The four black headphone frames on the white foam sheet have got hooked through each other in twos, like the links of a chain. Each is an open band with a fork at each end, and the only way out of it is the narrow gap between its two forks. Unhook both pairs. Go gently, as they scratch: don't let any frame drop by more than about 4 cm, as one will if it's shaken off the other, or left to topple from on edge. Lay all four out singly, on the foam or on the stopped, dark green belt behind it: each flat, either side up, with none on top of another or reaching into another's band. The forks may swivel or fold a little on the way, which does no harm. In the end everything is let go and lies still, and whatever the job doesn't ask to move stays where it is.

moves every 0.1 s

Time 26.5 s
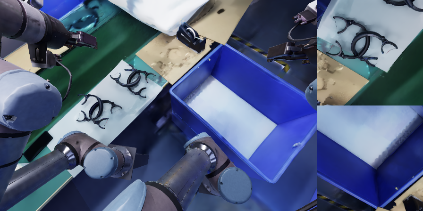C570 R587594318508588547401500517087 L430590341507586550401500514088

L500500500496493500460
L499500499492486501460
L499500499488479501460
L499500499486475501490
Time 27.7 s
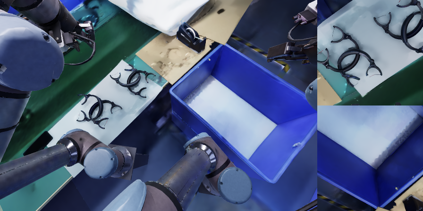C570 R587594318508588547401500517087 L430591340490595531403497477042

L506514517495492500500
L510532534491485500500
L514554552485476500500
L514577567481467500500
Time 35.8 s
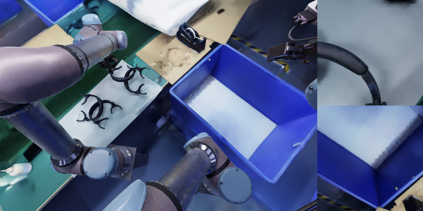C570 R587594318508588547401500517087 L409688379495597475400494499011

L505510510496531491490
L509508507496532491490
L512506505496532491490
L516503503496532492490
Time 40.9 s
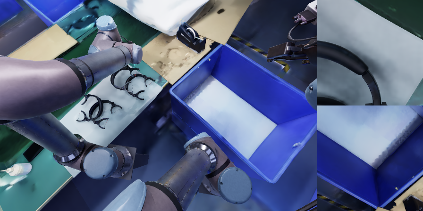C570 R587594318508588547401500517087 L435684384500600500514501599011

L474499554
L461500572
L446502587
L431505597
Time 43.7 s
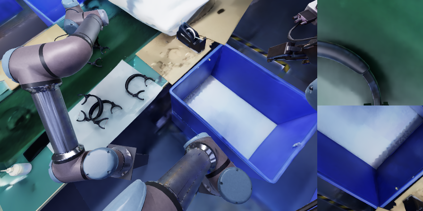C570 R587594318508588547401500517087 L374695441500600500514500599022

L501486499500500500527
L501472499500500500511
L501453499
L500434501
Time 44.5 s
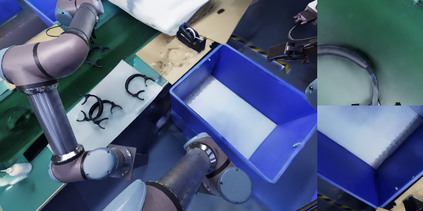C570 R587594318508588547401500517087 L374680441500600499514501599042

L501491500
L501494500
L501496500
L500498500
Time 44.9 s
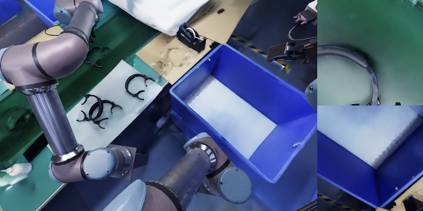C570 R587594318508588547401500517087 L374679441500600500514501599042

hold
hold
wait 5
L501499498
L503492494
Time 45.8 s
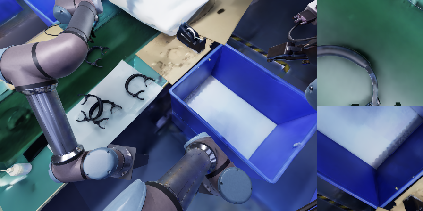C570 R587594318508588547401500517087 L374678441500600500514500599042

L506482487501500500500
L509469478502500500500
L513457467504500500500
L516447454505500500500
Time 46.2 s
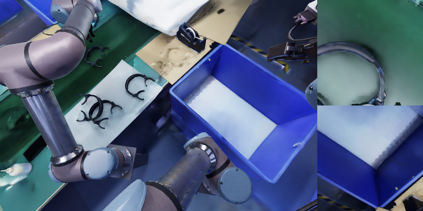C570 R587594318508588547401500517087 L376673436500600501514499599042

L520440442506500500500
L522436428506500500500
L524436415506500500500
L526438403507500500500
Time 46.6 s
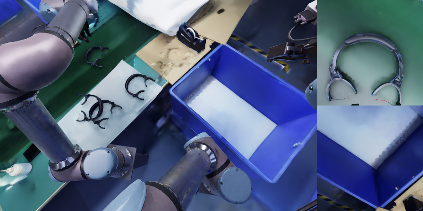C570 R587594318508588547401500517087 L381658420499600506514494599042

L527444392507500500500
L527452382508500500500
L521467407506500500500
L520476402506500500500
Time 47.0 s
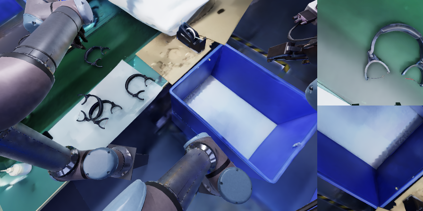C570 R587594318508588547401500517087 L387646395499599512514489598042

L519485398506500500500
L520493387507500500500
L520501380507500500500
L519511378508500500500
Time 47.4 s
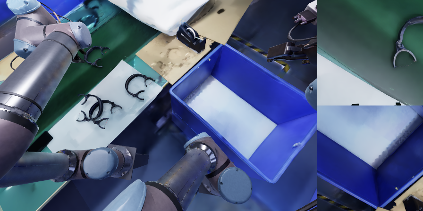C570 R587594318508588547401500517087 L392643369499599517514484598042

L517521382507500500500
L514528390507500500500
L512534401506500500500
L510535414506501500500
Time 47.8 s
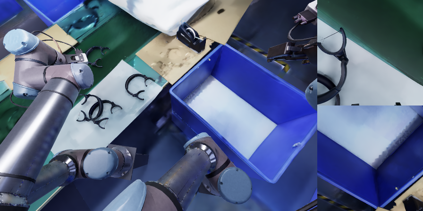C570 R587594318508588547401500517087 L395649342499597522514478596042

L508534428505501500500
L506530443504500500500
L504523459
L502515474
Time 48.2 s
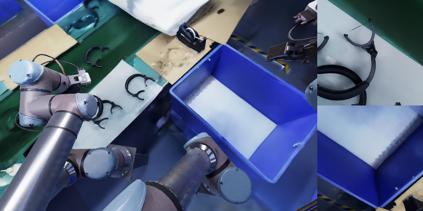C570 R587594318508588547401500517087 L397656327500597526515475596042

L501509486
L500504493
L500502497
hold
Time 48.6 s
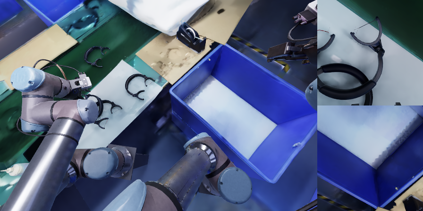C570 R587594318508588547401500517087 L397658325499596526514474595042

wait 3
L499503503
L495512511
L489526522500498499500
L481543531499497498500
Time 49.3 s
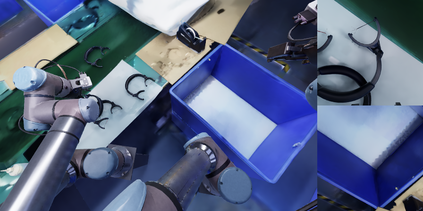C570 R587594318508588547401500517087 L396660327499596527514474595042

L475558537499495497500
L470569537499495497500
L468574532499495497500
L470571524500495498500
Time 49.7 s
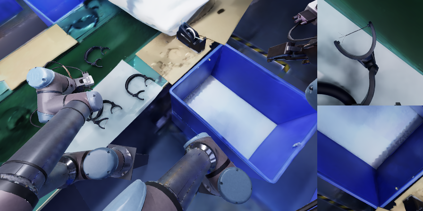C570 R587594318508588547401500517087 L390675336500597526510474596042

L476558516500496498500
L484540509
L490524504
L495513501
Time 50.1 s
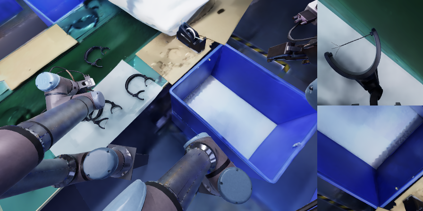C570 R587594318508588547401500517087 L385686339501597526507474596042

L497506500
L499503500
L499502500
hold
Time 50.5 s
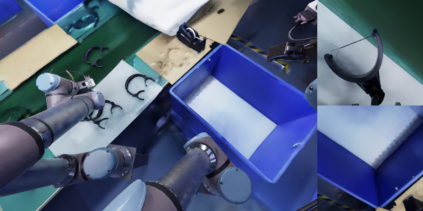C570 R587594318508588547401500517087 L385687339501597526506474596042

hold
hold
hold
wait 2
L500499500500500500460
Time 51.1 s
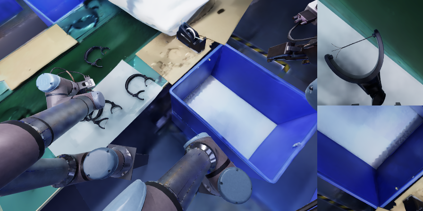C570 R587594318508588547401500517087 L384687339501597526506474596042

L500499500500500500460
L500499500500500500460
hold
L500499501500500500467
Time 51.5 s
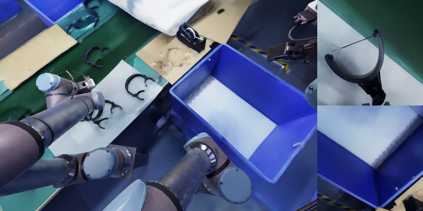C570 R587594318508588547401500517087 L385687339501597526506474596014

L500499501500500500483
L494500499498496499491
L489501498497492497491
L483501497495488495491
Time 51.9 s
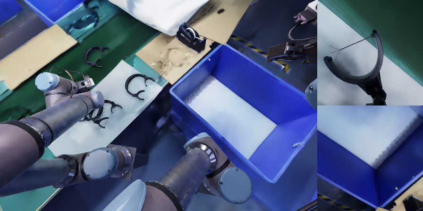C570 R587594318508588547401500517087 L383687339501597525504475597009

L483502496495487495491
L481502495495486494491
L479503495495485494491
L478503494495484493491
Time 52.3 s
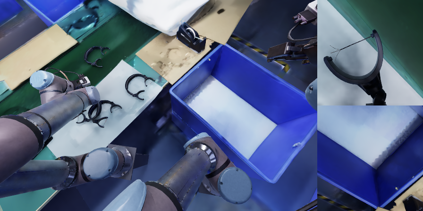C570 R587594318508588547401500517087 L379687338503598521491479597009

L480503495495486493491
L480503494495485493491
L480504494495484492491
L479504493495483492491
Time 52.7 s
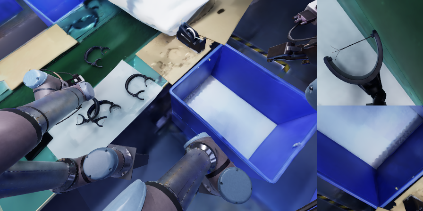C570 R587594318508588547401500517087 L374687337507598518478484596009

L482504494496485493491
L481504493497484493491
L481504493497483492491
L480504493497482491491
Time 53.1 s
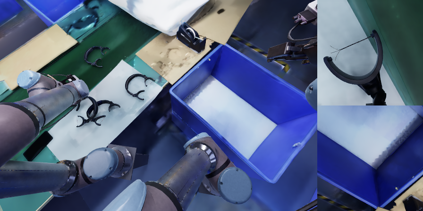C570 R587594318508588547401500517087 L369688335510598516465488593009

L479504492498479490491
L478504491498477490491
L482503492499480491491
L484503492499477491491
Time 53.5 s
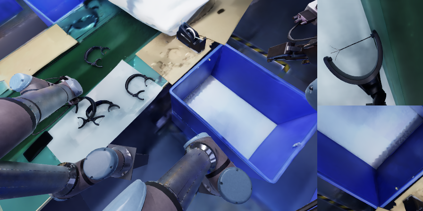C570 R587594318508588547401500517087 L364689333515597517448493585009

L485502493500475491491
L488502493501472491491
L489502493502469491491
L493501493503468492491
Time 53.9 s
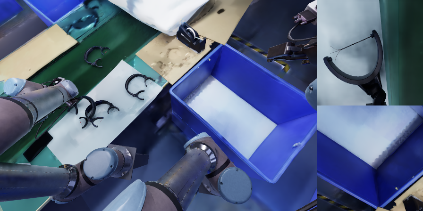C570 R587594318508588547401500517087 L361689332518596522430497572009

L496502492503467492491
L499500492504467493491
L501499492504467493491
L503497491505467494491
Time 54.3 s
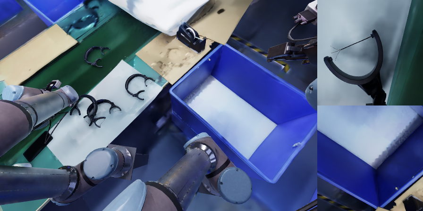C570 R587594318508588547401500517087 L360689331517594529413500550009

L504497490505466495491
L504496488506466495491
L504495487506466496491
L504495485506466496491
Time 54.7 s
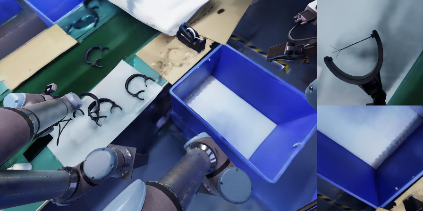C570 R587594318508588547401500517087 L361687328511592537403502524009

L503495484507467496491
L504495483507467496491
L504495483507469497491
L503496486506475498491
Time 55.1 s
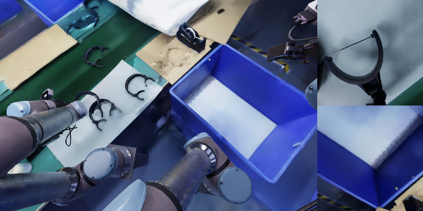C570 R587594318508588547401500517087 L362686325502590544400504497009

L503496487505477498491
L503496488505479498491
L504496488505480499491
L503497490504484499491
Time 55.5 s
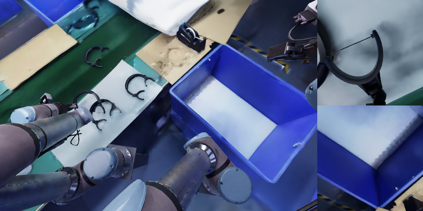C570 R587594318508588547401500517087 L362685322495588548402506479009

L504499490498485499491
L504500490494487498491
L505501490490488497491
L504502491490491497491
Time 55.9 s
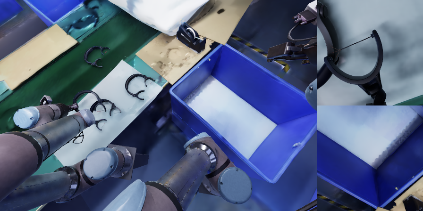C570 R587594318508588547401500517087 L363685319491589544406507468009

L504502493487492496491
L504503494484494496491
L504503494483495495491
L504504494482495495491
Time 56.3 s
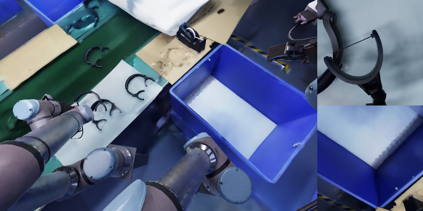C570 R587594318508588547401500517087 L364685318492594533408506462009

L504503494482496495491
L504503495483496495491
L504503495484497496491
L503502497488498497491
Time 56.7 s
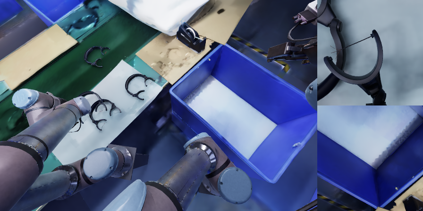C570 R587594318508588547401500517087 L365686317495598519409504458009

L504498496484498495491
L505494495479497494491
L504494495482497495491
L503495496486498496491
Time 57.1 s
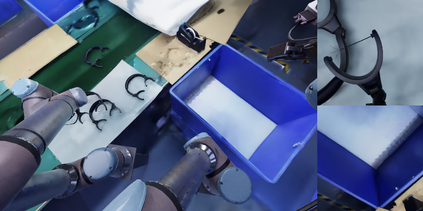C570 R587594318508588547401500517087 L366685316499600505410501456009

L502497497492499498491
L501499499496499499491
hold
hold
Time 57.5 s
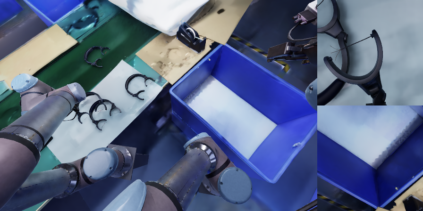C570 R587594318508588547401500517087 L366684315500600500411500455009

hold
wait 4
L497499504
L489496516
L478494534
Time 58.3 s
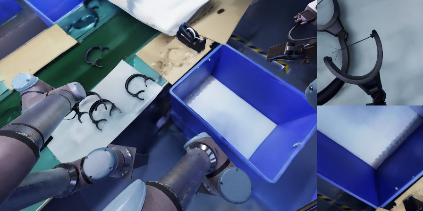C570 R587594318508588547401500517087 L366684317500600500411500455009

L463491556
L448493575
L435496590
L424503600
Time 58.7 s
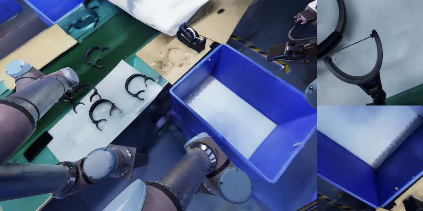C570 R587594318508588547401500517087 L355682333500600500411500455009

L416511603
L434512579
L433518575
L434523568
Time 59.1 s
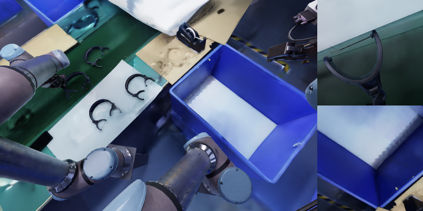C570 R587594318508588547401500517087 L337685355500600500411500455009

L435526565
L440527557
L452523543
L468517527
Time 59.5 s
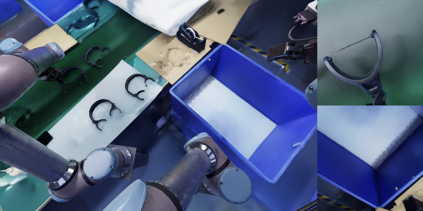C570 R587594318508588547401500517087 L323691369500600500411500455009

L481510515
L490506507
L495503503
L497501501
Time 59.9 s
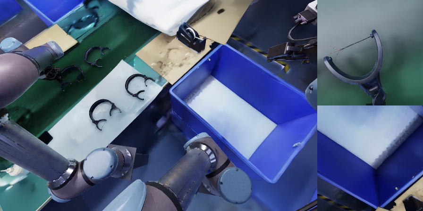C570 R587594318508588547401500517087 L320693372500600500411500455009

L498500500
hold
L499505499
L500511499
